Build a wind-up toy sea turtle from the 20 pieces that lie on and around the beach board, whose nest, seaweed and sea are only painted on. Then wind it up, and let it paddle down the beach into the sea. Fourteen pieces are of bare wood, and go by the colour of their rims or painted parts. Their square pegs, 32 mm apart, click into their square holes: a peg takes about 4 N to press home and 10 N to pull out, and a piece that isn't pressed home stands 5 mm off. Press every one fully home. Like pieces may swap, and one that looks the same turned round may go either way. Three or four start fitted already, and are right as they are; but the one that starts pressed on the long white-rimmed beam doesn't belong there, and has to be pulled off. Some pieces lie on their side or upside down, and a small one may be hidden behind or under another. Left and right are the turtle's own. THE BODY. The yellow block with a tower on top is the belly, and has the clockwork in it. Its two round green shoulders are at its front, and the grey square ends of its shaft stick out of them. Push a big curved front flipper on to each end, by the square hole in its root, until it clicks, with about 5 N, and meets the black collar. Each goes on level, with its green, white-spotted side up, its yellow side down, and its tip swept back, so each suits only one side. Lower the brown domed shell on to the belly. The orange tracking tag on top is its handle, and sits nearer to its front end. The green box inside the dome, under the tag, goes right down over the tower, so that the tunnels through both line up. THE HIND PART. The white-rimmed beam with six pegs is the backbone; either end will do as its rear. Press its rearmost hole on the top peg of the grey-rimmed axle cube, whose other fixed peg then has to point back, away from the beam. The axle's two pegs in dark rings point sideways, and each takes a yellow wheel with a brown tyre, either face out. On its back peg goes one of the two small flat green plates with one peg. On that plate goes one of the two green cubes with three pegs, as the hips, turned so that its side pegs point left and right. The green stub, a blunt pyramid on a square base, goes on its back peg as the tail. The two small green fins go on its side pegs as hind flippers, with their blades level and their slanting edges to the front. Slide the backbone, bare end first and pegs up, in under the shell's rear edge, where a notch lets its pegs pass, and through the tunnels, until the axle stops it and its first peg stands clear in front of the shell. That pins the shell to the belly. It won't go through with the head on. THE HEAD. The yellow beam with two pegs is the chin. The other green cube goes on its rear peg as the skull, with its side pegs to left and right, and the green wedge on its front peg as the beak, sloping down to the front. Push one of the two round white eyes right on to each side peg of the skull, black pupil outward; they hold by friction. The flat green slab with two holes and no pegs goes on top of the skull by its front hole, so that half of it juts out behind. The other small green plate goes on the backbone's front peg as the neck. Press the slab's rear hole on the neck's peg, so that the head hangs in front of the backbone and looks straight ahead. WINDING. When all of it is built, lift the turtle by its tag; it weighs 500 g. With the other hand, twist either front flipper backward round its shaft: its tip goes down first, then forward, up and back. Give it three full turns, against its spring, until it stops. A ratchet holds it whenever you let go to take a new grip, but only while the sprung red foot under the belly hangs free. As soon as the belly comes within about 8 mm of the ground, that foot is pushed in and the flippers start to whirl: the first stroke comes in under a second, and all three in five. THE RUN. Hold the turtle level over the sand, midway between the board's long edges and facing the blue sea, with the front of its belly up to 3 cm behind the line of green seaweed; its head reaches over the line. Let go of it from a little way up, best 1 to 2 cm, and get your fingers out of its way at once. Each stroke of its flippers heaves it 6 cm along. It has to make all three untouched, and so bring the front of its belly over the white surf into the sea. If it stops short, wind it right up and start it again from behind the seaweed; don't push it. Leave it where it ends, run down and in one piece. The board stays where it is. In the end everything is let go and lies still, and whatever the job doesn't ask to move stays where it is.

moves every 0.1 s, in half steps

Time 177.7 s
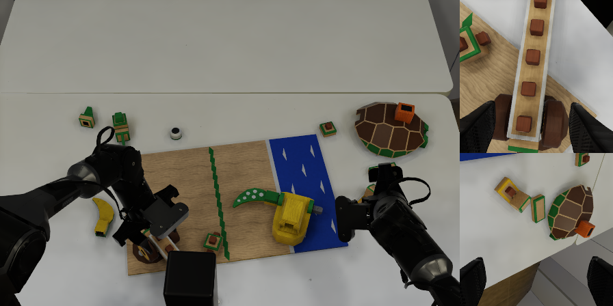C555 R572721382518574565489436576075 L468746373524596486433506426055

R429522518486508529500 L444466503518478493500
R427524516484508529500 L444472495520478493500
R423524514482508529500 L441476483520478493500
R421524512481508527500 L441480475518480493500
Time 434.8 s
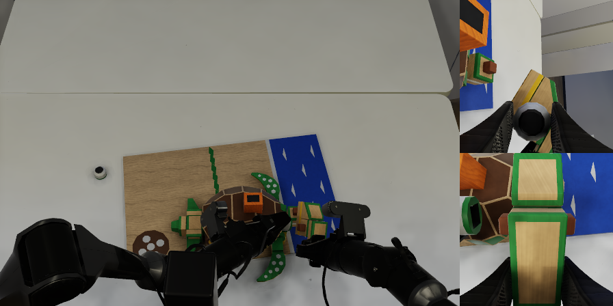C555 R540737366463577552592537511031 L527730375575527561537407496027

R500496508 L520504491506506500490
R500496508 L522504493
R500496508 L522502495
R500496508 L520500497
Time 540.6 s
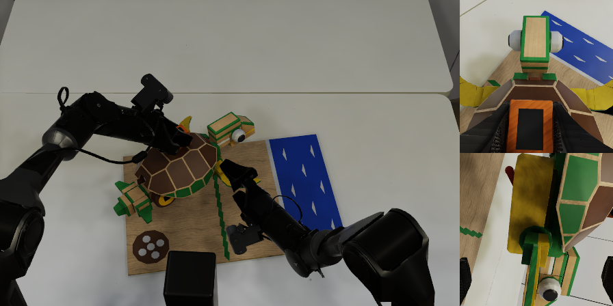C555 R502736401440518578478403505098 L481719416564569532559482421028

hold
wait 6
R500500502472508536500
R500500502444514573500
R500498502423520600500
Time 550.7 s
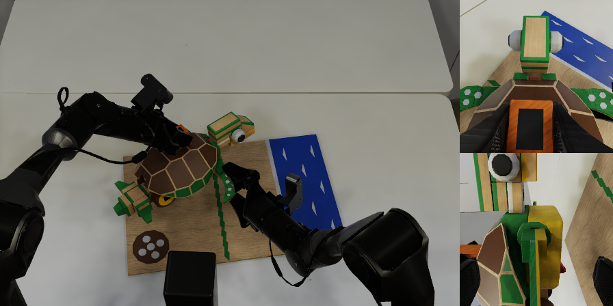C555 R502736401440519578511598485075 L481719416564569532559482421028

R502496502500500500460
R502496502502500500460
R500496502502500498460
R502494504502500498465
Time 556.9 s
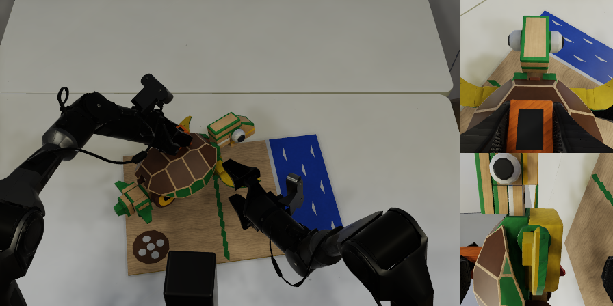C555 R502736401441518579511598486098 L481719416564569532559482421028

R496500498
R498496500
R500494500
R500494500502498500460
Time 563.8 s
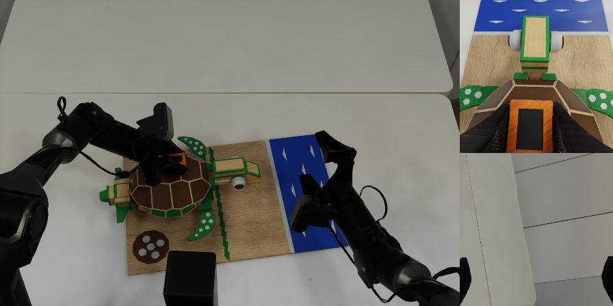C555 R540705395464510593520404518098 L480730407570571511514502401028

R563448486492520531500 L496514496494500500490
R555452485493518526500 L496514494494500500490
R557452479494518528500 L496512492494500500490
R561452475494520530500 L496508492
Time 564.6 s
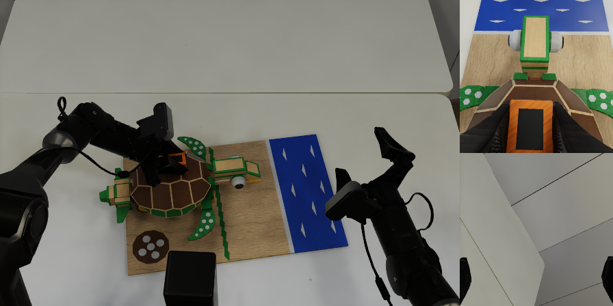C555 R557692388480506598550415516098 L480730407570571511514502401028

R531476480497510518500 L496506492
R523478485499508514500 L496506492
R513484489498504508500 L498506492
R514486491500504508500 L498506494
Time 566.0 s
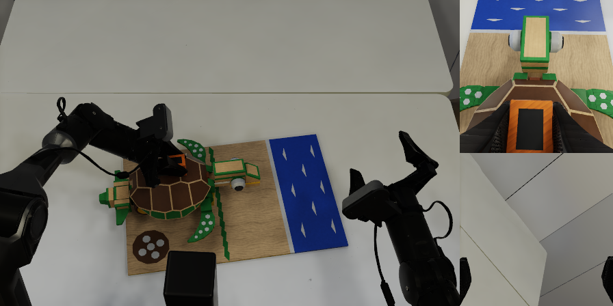C555 R563689384486506599561422513098 L480730406570571510514500401028

hold
R500496498
R500496498
R498496498
R500496498
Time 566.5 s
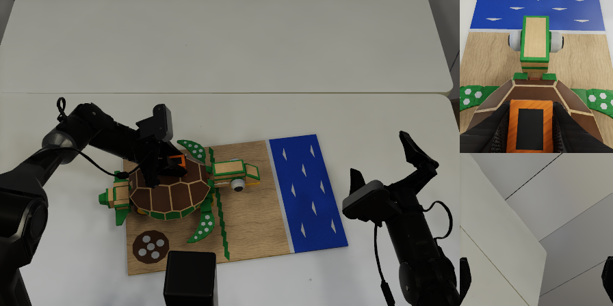C555 R563689384486506599561422513098 L480731406570571510514500401028

R500496498
R498496498
hold
R500496498
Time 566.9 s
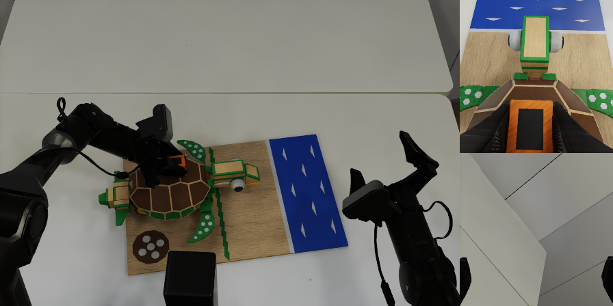C555 R563689384486506599561422513098 L480731406570571510514499401028

R498496498
R498496498
R498496498
R498496498 L500512500
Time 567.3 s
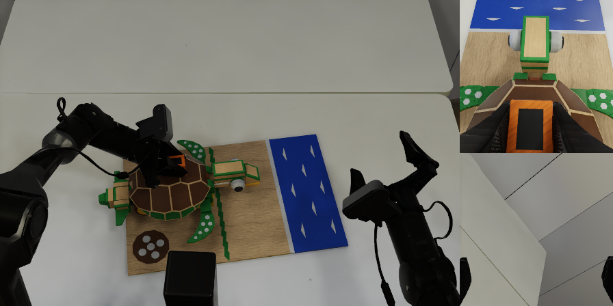C555 R563689384487506599561422513098 L480731406570571509514499401028

R498496498 L500520500
L500524502
L502516506
L502510508
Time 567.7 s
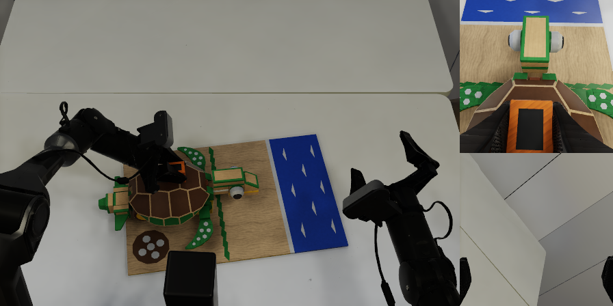C555 R563689384487506599561422513098 L479735405569572507513498401028

L503510510
L502512508
L500510508
L500506506
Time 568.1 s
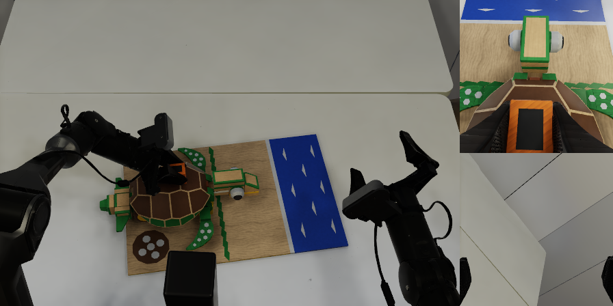C555 R563689384487506599561422513098 L480736405570571508513498401028

L500502506
L500498506
L500494506
L500494506
L500494506
L500494506
L500494506
L500494506
L500494506
L500496504
L502494504
L502494504
L500496506
L500496506
L500494506
L500494504
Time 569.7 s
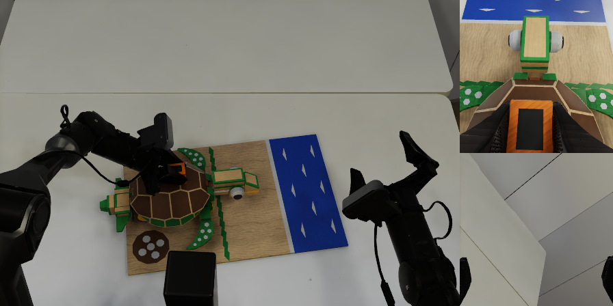C555 R563689384487506599561422513098 L479736405570571508513498401028

L500496506504498500520
L500496506504498500520
L500496506504498500516
L498508502
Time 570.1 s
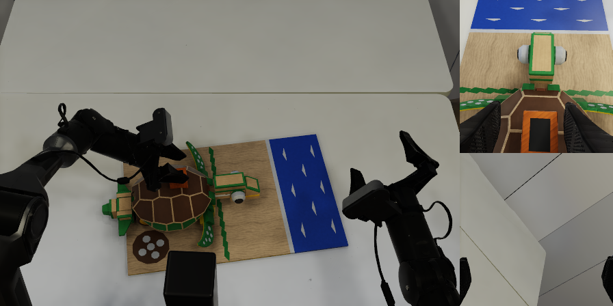C555 R563689384487506599561422513098 L480733406571569511515501401047

L494518498
L494520498
L494520498
L496492496498502504526
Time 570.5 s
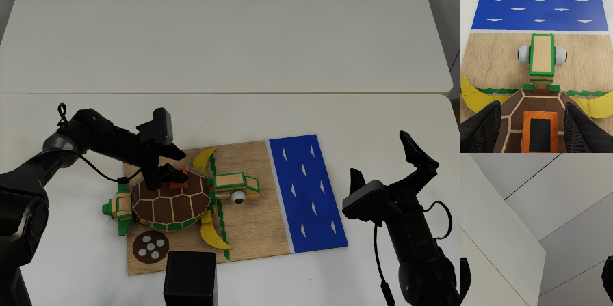C555 R563689384487506599561422513098 L480733406571569511515501401053

L496462494498502504526
L496430492498502504512
L495416488496504506500
L495424488494502506500
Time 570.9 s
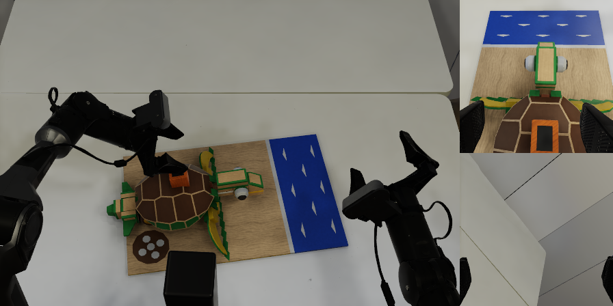C555 R563689384487506599561422513098 L480719407571569513515503401072

L495436488494502506500
L496454492496500504500
L498464498
L498486498
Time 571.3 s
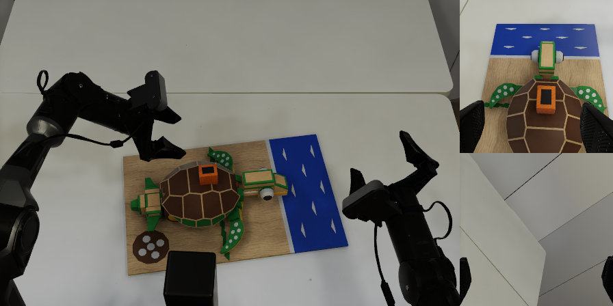C555 R563689384487506599561422513098 L480708408571569514516504401072

L498502498496500506500
L498520498496500506500
L498526500496500504500
L498524500
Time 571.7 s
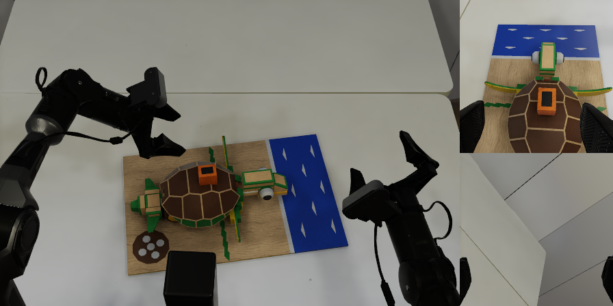C555 R563689384487506599561422513098 L480707408571569514517503401072

L498524498496502504500
L498524498494500504500
L500524498494500504500
L498524498496502504500
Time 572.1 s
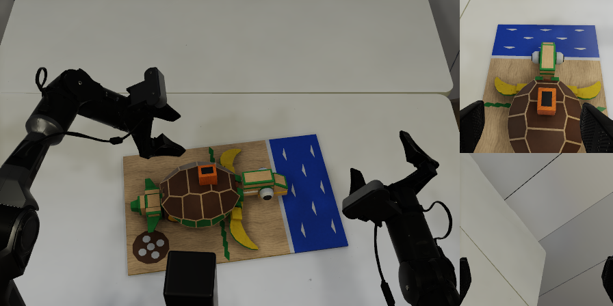C555 R563689384487506599561422513098 L480707408571569514517503401072

L498524498496502504500
L500524498496502504500
L500524498494500504500
L498524498494500504500
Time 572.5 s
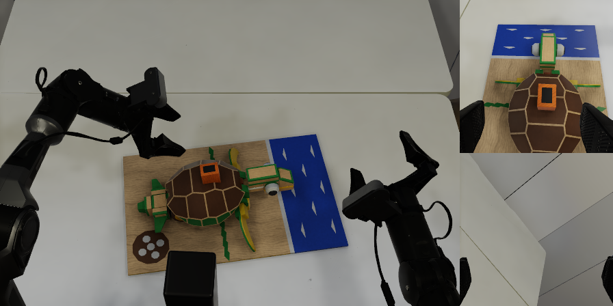C555 R563689384487506599561422513099 L480707408571569514517503401072

L498524498496502504500
L500524498496502504500
L498524498496502504500
L498524498494500504500
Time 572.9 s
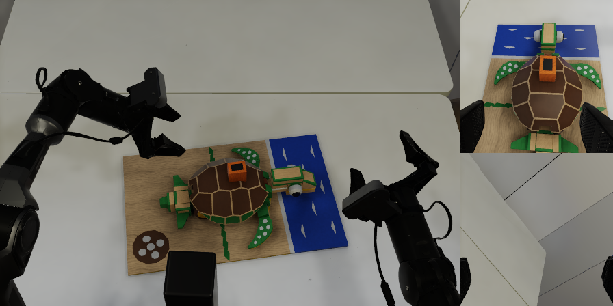C555 R563689384487506599561422513099 L480707408571569514517503401072

L500524498494500504500
L498524498496502504500
L498524498496502504500
L500524498496502504500
L498524498494500504500
L498524498494500504500
L500524498496502504500
L500524498496502504500
L498524498496502504500
L498524498494500504500
L498524498494500504500
L500524498494502504500
L500524498496502504500
L500524498496502504500
L498524498496502504500
L498524498494502504500
L500524498494500504500
L500524498494500504500
L498524498496502504500
L498524498496502504500
L500524498496502504500
L500524498494500504500
L498524498494500504500
L498524498496502504500
L500524498496502504500
L498524498496502504500
L498524498494500504500
L500524498494500504500
L500524498494502504500
L498524498496502504500
L498524498496502504500
L500524498496502504500
L500524498494500504500
L498524498494500504500
L498524498496502504500
L500524498496502504500
L498524498496502504500
L498524498494500504500
L498524498494500504500
L500524498496502504500
L500524498496502504500
L498524498496502504500
L498524498494500504500
L500524498494500504500
L500524498494502504500
L498524498496502504500
L498524498496502504500
L498524498496502504500
L498524498494500504500
L500524498494500504500
L498524498496502504500
done
